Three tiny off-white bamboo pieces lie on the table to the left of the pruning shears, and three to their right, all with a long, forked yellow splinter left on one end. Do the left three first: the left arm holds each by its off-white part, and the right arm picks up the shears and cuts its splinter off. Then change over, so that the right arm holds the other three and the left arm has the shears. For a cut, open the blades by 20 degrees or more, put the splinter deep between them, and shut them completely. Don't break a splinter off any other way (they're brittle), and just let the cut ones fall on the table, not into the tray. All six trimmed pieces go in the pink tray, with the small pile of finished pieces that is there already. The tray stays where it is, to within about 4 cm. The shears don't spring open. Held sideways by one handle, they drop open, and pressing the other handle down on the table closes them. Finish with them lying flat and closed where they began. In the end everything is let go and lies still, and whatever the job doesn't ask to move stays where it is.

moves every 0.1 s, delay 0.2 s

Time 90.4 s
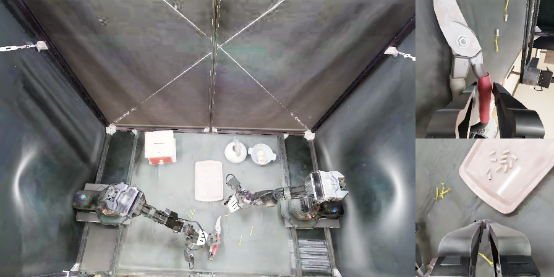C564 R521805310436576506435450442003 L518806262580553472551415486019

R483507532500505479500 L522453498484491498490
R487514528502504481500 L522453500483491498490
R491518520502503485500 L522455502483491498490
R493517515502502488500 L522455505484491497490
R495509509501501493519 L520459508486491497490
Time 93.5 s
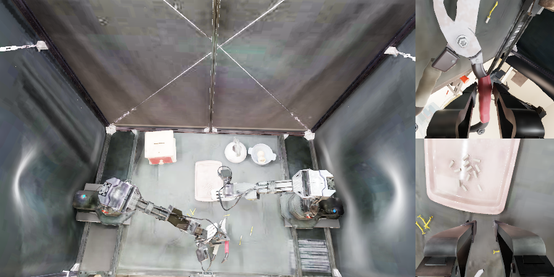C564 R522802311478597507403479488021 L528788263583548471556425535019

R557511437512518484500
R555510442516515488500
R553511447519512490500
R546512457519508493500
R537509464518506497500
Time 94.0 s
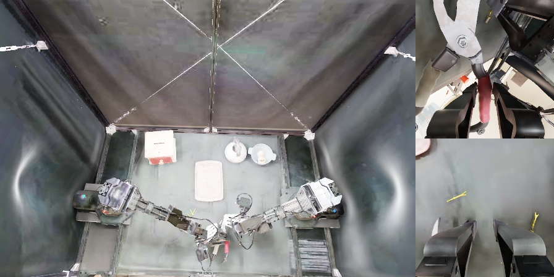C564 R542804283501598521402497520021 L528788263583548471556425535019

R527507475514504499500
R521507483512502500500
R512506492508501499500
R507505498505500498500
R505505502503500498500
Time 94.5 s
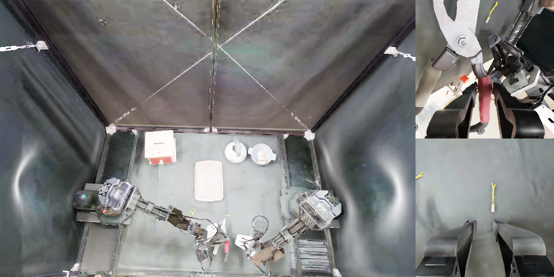C564 R555806268505592539404493529021 L528788263583548471556425535019

R504504503
R504505503502499498500
R504505503502499498500
R504504503
R503503502
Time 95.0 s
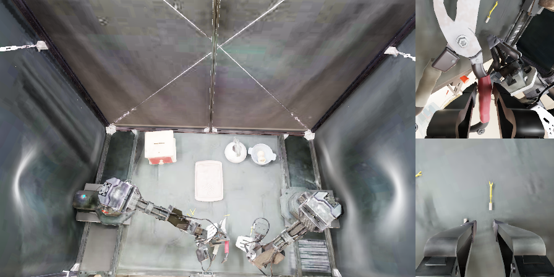C564 R555807268505591541404493529021 L528788262583548471556425535019

R503502502
R503502502
R502501501
R502501501
hold
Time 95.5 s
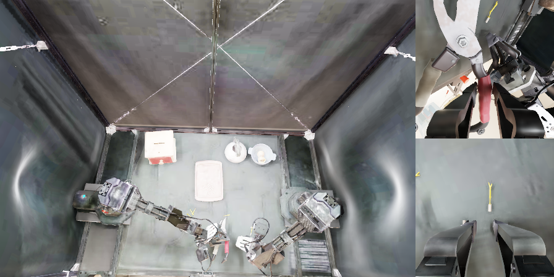C564 R556807268506591541404493528021 L528788262583548471556425535019

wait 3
R504504506503501497500
R506508512505502494500
R506513514505503494500
R504516513504503495500
R502513509502503497500
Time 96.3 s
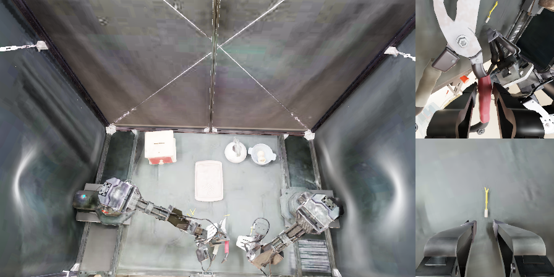C564 R558809270510589545404496528021 L528788262583548471556425535019

R501509505
R499505502
R499504502
R499502502500501500495
R499502502500501500495
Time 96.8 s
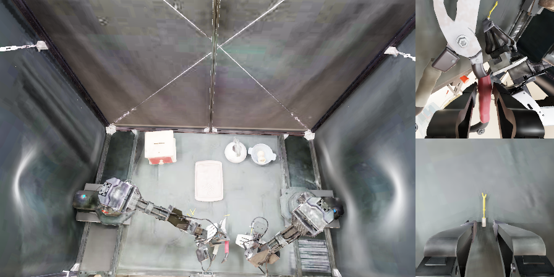C564 R559814272514587547404499529021 L528788262583548471556425535019

R498501502500501500492
R498502502500501500493
R498502501500501500494
R498501501500501500495
R497501501499502501495
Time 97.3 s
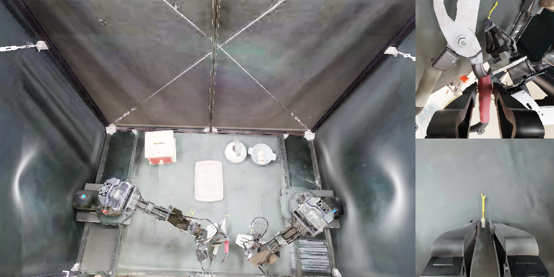C564 R559814272514587548404500530011 L528788262583548471556425535019

R497501501499501501495
R497501501
R497501501
R497501501
R497501501499501501506
R497501501
R497501501
R497501501
R497501501
R497501501
R497501501
R497501501
R497501501
R497494500495500502500 L500504500
R498486500490499504500 L499507499
R498476500481496506500 L500513500
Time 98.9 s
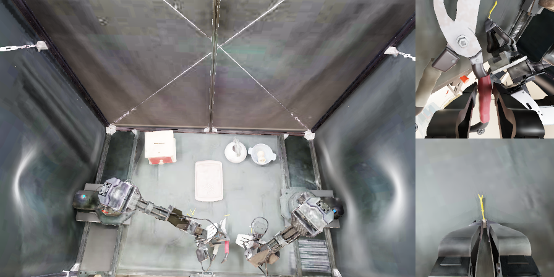C564 R559814272515587548404500529003 L528788262583548471556425535019

R497469501475494508500 L499520500501501501490
R492475504470492511500 L497524500503502502490
R489483508469491512500 L495523500504502502490
R486492512471489515500 L495520500505502501490
R484497514474489519500 L495519500505502501490
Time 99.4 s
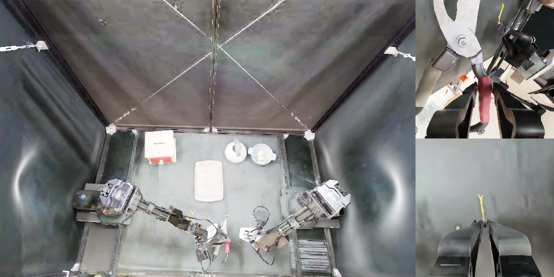C564 R558805273502598519402499517003 L528789262584546470554423533019

R483499514481488523500 L495518500505502501490
R483499515486489525500 L494519499505503502490
R483499515493488527500 L494518498505503502490
R482499517498488528500 L494518498505503501490
R481498517505488528500 L494518498505503501490
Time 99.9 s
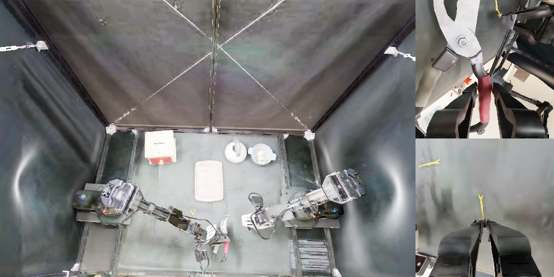C564 R553804279473595486404472496003 L528791262584546470553419526019

R481499519510488528500 L493519497505503501490
R483499519516486526500 L494518497504502502490
R483499519521486524500 L494516498502501503490
R483499520527486521500 L495515498501501503490
R483500523532488520500 L495515498501500503490
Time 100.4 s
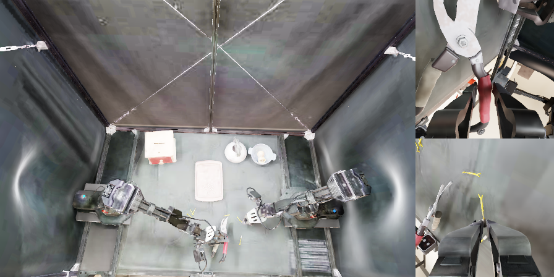C564 R547804286441580486426440468003 L527792262584545470552417520019

R485501522536489517500 L495515499501500503490
R486501522539489514500 L495515498501500503490
R485501520541489510500 L497512499
R485502518542490507500 L498507499
R481504510536493505500 L499503500
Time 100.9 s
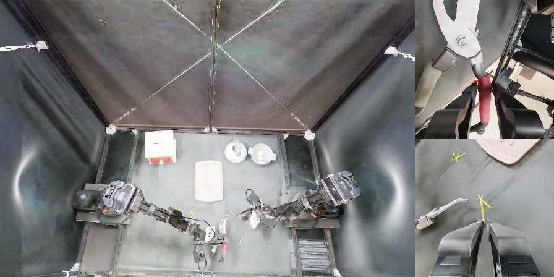C564 R541805293424564508454455423003 L526795262583547471553418519019

R476504501529494504500
R476505496520496503500 L499502499
R478505495515498503500
R484501497508500503500
R490498499503501503500
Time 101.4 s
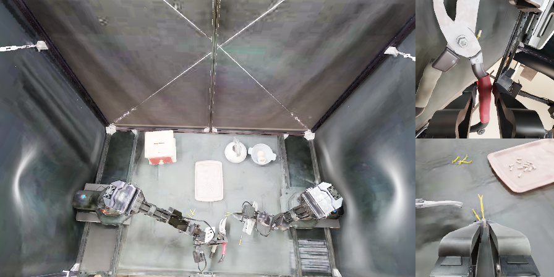C564 R534809295420553526467496406003 L526795262583548471554418519019

R494496500
R495496501
R494496500
R494496500
R496497501
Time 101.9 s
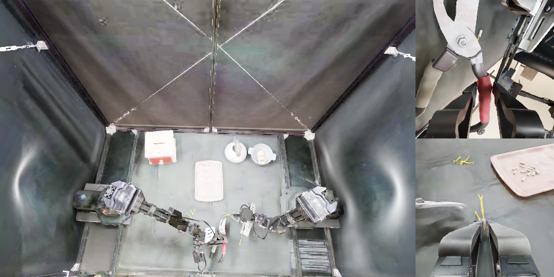C564 R532809295419552528467500406003 L526796262583548471554418519019

R498497501
R499499500
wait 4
R499500496499502500500
R499500491498504500500
R497500486497504500500
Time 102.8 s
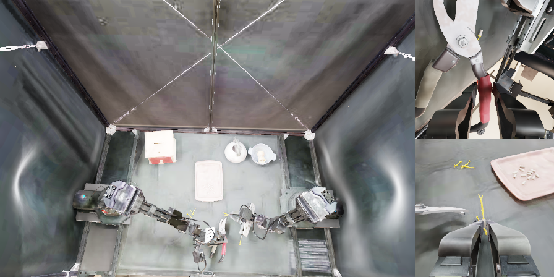C564 R531808295418550529466499406003 L526796262583548471554418519019

R497500483498504499500
R497501485
R496501486
R496500489
R497500492
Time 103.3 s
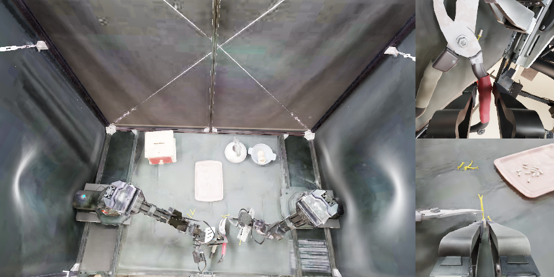C564 R530808290420551533460497408003 L526796262583548471554418519019

R499500493
R500501495
R500501496
R500501497
R500501497
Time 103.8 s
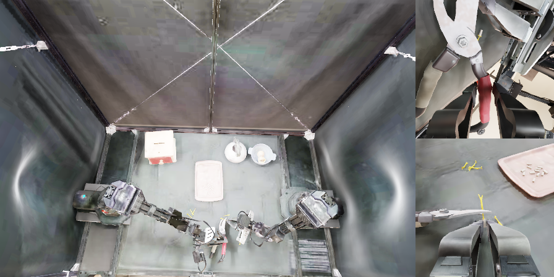C564 R529808287421551533460496409003 L526796262583548471554418519019

R500501498
R500501498
R500500498
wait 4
L499501502502502499490
L499502503504503499490
L499503502506504498490
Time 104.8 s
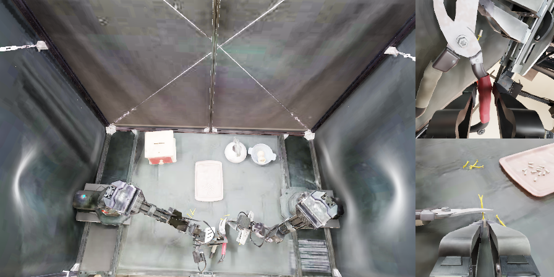C564 R529808287421551533460497408003 L526796262583548471554418518019

L498505502507504497490
L497506501509504496490
L497507500510505496490
L496506499510506496490
L497506499511506496490
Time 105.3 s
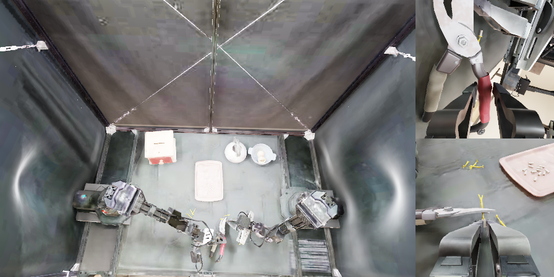C564 R529808287421551533460497408003 L525798261583548470552415505019

L496508501510505496490
L495511503509505497490
L494513505506503498490
L493517507505502499490
L493518507505501499490
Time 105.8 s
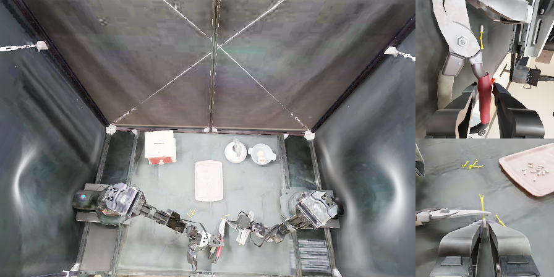C564 R529808287421551533460497408003 L522800259583547469546412489019

L493519508505501500490
L496513507504501500490
L497508505
L498507505
L499506505
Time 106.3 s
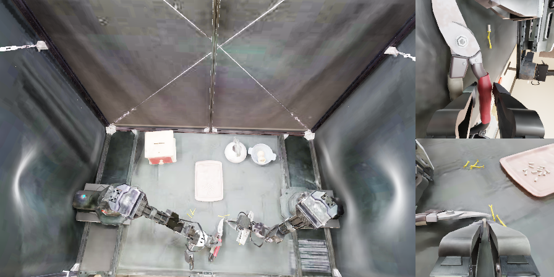C564 R529808287420551532461497408003 L520805260583547469543412481019

L499505504
L499506505
L499506504
L499504504
L498505504
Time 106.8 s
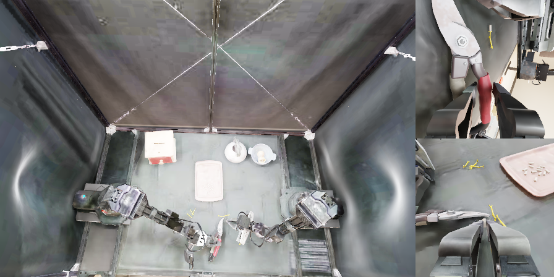C564 R529808287421551532461497408003 L520806260583547469543412480019

L499505504
L500504504
L499503503
L499504503
R504498504500497499500 L499504503
R509495508502495497500 L500503504
R513493518504491493500 L499504503
R514493527506488489500 L499504504
R504496534509483486500 L500500504
R495499537512479484500 L500496503
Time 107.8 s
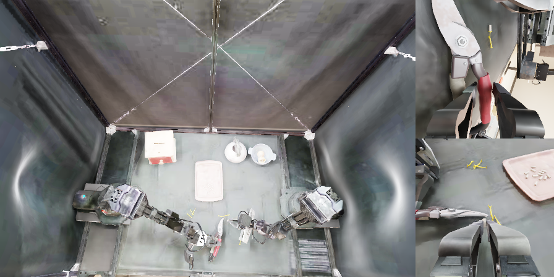C564 R531805288420554526469501405003 L520806260583547469543412480019

R489502539516474482500 L502490502499498501490
R485502539519470481500 L503484501497497502490
R480500538522465482500 L507477500492495502490
R478499537523462482500 L511471498489493502490
R479499538526458480500 L515463496486492501490
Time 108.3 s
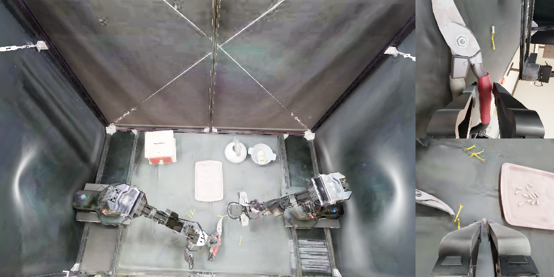C564 R527804304429569512511528405003 L519806261581550471547414482019

R480501539528455479500 L517457495484491500490
R482504537527457478500 L519455496483491500490
R483505534525461479500 L519455497483491500490
R488513527520469480500 L518457498483491499490
R492518523515476482500 L517457499484491499490
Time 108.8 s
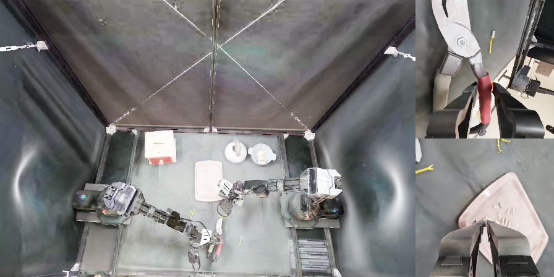C564 R517804319448585503574547452003 L522801262580553472557418506019

R496520518510484485500 L516462499485493498490
R497519515507489488500 L515464499487494497490
R498512511504494493519 L513467499490495496490
R499506507501498497519 L511468498493497496490
R501502505500501499512 L511469496495498495490
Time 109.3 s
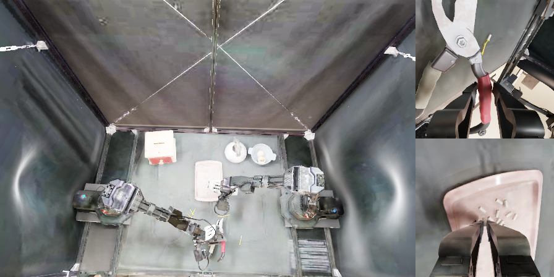C564 R514811326467594507594533489006 L525797263580554472560426528019

R501501504 L510469496496499494490
R501501504 L509471495496500494490
R500501504 L509470495497500493490
R500501503 L509470495497500493490
L508475495498500494490
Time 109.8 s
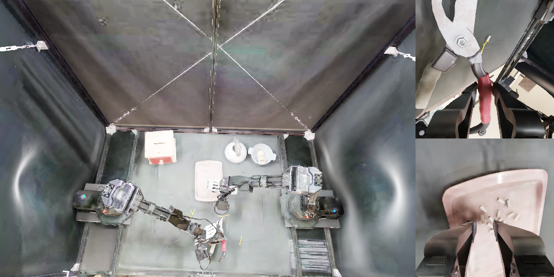C564 R514811327468595507594532491020 L525795264580554472560427532019

L504485496499501496490
L502493497
L500498498
L501498499
hold
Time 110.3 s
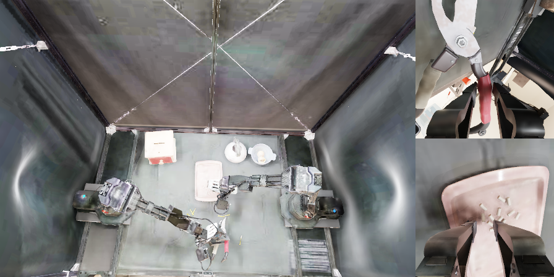C564 R514812327469595507594532490020 L528789263582549471557425533019

hold
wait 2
R503492497499500501500
R504484492497501503500
R511476481494502505500
R519473470491502505500
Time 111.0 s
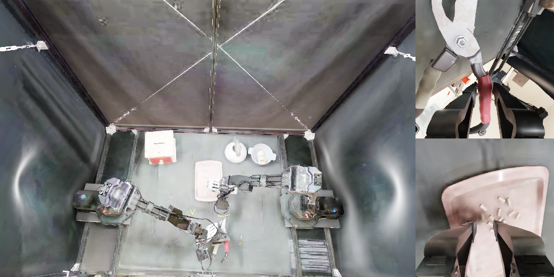C564 R514811327468595506594532488020 L528789263582549471556424534019

R530483453485503502500
R536495439480502499500
R542504430478502496500
R544506428477502494500
R545506428477502493500
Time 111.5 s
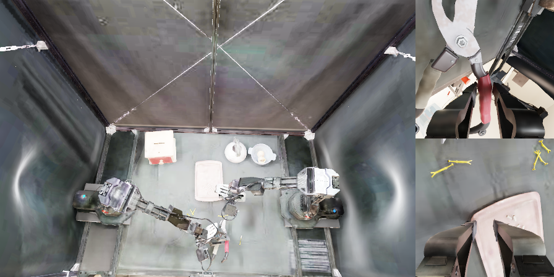C564 R523804311464593490592532476020 L528789263583548471556424534019

R545508431478502492500
R540506439481501493500
R536506446484500493500
R529505460488499494500
R523504470492499495500
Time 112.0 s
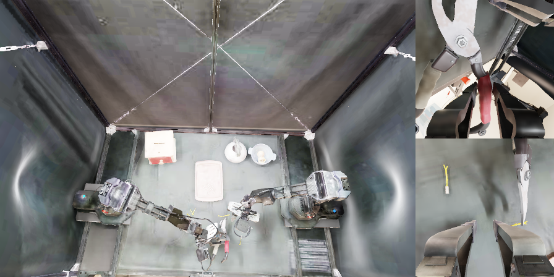C564 R539806283471588462593515465020 L528789263583548471556424534019

R517504482495499496500
R512503490498499498500
R509503496
R508503497
R508503497
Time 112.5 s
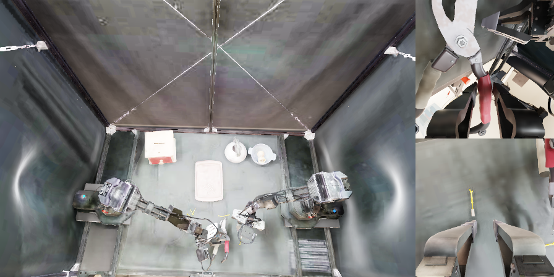C564 R544806274474585454593508463020 L528789263583548471556424534019

R508503497
R506502498
R503501499
hold
hold
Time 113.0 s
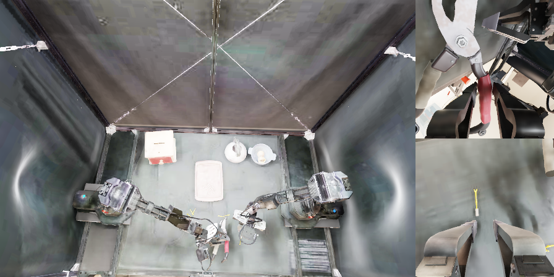C564 R545807273475585453593508464020 L528789263583548471556424534019

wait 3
R501505493500497497500
R501509485500495494500
R499514485500495494500
R497517488501496496500
R495513494
R494508497
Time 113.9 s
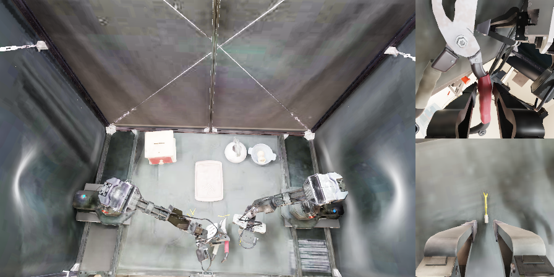C564 R548811269484586452595502470020 L528789263582548471556424534019

R494504499
R494503500
R494501499500500501495
R494501500500500500495
R494501500500500500492
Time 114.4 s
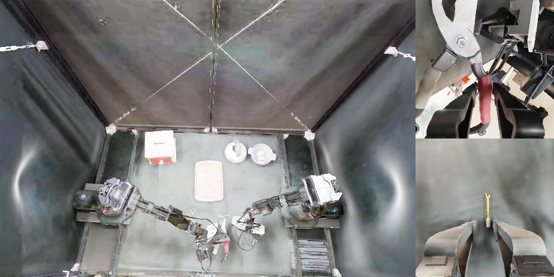C564 R548814268485587453596500471020 L528789263583548471556424534019

R495501500500500500493
R495501501500501501494
R496501501500501501495
R496500501500501500495
R498500501500500500495
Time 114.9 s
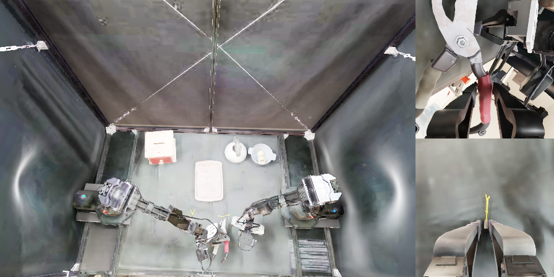C564 R547814268485587452596500471007 L528789263583548471556424534019

R498501501
hold
hold
R500500501500500500506
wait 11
R500492500500502503500 L500504501
R499484500501504506500 L500508501
R499474502501512509500 L500513501
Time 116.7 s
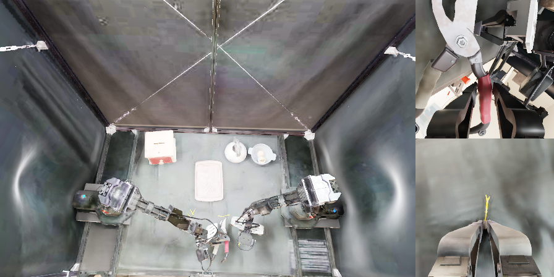C564 R546814268485587452596501471004 L528789263583548471556424534019

R500468504501518511500 L498519500
R499476511501529511500 L496524500503501502490
R498486518501537510500 L495525501504502502490
R496495525499543509500 L494522501505502502490
R494499527497545510500 L492521500506503502490
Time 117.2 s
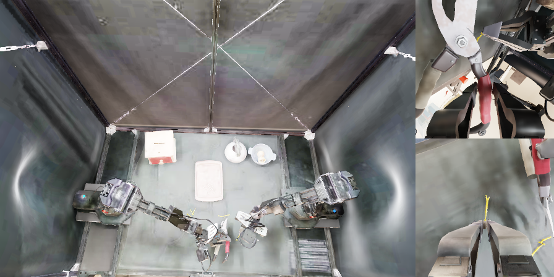C564 R544804272460584463582514444004 L529789262584546470554423533019

R495502529494545511500 L492520500506502502490
R495502530493543512500 L493519499506503502490
R494501529494538515500 L492520499505503502490
R495502529494536516500 L492520499505503502490
R495504528493534518500 L492520498506503501490
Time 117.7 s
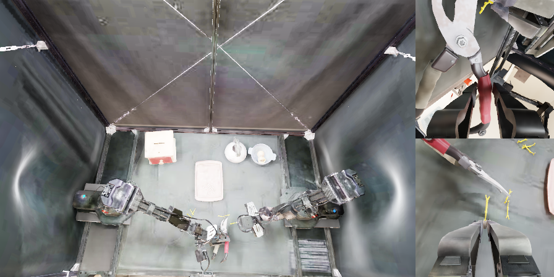C564 R540804286432573495522514403004 L528791262584546471553419526019

R493504527494531519500 L492521498506503502490
R489506516497522516500 L492519498504502503490
R485508506498514512500 L493518499502501503490
R483508496499507508500 L494517500502501503490
R481507490499504506500 L494517500502501503490
